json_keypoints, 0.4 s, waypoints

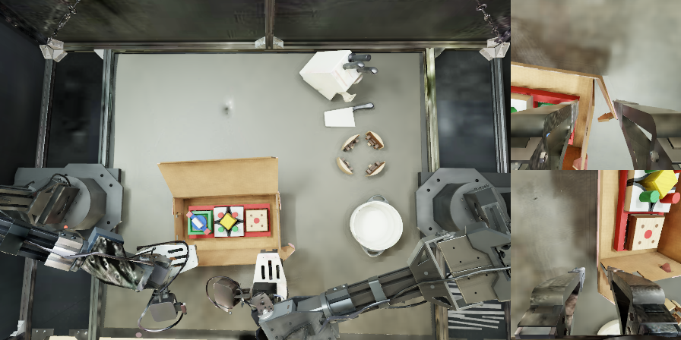R -133 -13 76, 30 2 -95, 95 7 30, 26. L -110 216 73, 0 0 -100, -22 98 0, 35. Camera 4 4 860, 10 3 -99, 2 -100 -3
{"right": {"points": [-169.4, -14.7, 190.4, -155.1, -14.5, 69.1, -111.4, -11.3, 83.0]}, "left": {"points": [-109.3, 215.7, 192.7, -115.8, 242.3, 72.7, -103.7, 188.8, 72.7]}}

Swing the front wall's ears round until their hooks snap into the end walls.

{"right": {"points": [-165.8, -14.7, 189.6, -150.7, -14.0, 68.4, -107.4, -11.2, 82.4]}, "left": {"points": [-109.2, 215.8, 192.5, -115.9, 242.5, 72.5, -103.6, 188.6, 72.5]}}
